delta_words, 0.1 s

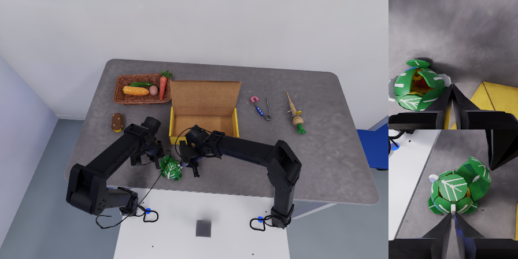R -35 894 348, -56 82 -12, -21 0 98, 6. L -128 889 389, 24 96 9, -26 -3 96, 0. Camera 957, 1 86 50, 100 -2 0

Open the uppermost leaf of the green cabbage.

R right 1 down 3 tipright 1 close 6 L left 1 up 38 near 5 tipnear 3 tipright 1
